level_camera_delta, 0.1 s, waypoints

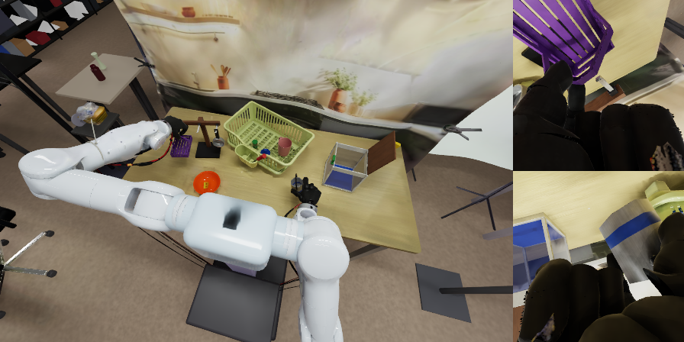R 212 895 447, -49 51 71, -78 11 -61, 53, tips -2 -102 212, 1 -180 197, -4 -126 111, 10 -126 101, 20 -115 89. L -373 784 676, 25 97 -1, 2 0 100, 7, tips 19 147 191, 21 157 180, -1 135 104, 16 126 89, 28 121 85. Camera 1042, 0 86 52, 100 0 0

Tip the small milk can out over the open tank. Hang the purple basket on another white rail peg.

R464527491500497505455t500499500i500500500m500500500 L500500500500501500493t500500500
